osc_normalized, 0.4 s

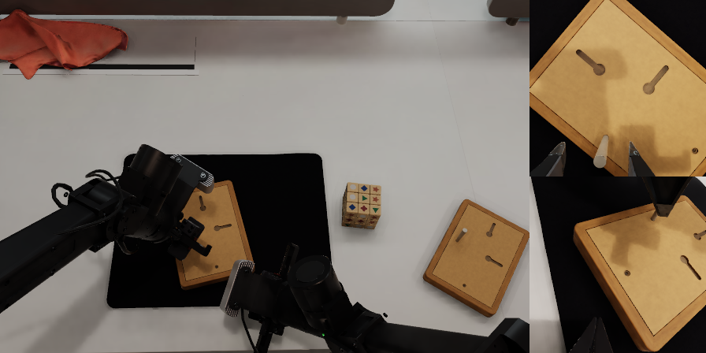R 277 -17 32, 43 69 -58, 90 -32 29, 0. L 370 84 61, 33 -23 -92, -58 -81 0, 43. Camera 3 -23 857, 50 -4 -87, -2 -100 3

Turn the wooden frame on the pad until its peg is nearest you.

[0.023, 0.010, -0.082, 0.002, -0.001, 0.006, 1.00, -0.004, -0.001, -0.065, 0.005, -0.007, -0.001, 1.00]
